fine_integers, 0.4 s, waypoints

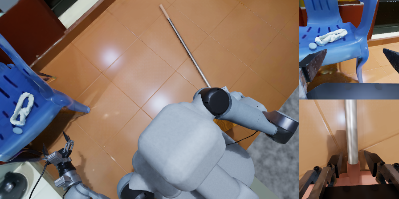R -144 -488 29, 4 -13 -99, -37 -92 11, 44. L 421 328 537, 93 -26 -25, -27 -96 0, 101. Camera 97 23 1435, 11 -13 -99, -76 -65 0
-14448,-48766,2926,29643,-5674,964,4442,42125,32785,53709,23352,-3272,18114,10140

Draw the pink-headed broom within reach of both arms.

-14273,-48767,2716,29636,-5687,972,0,42125,32785,53709,23352,-3272,18114,10140
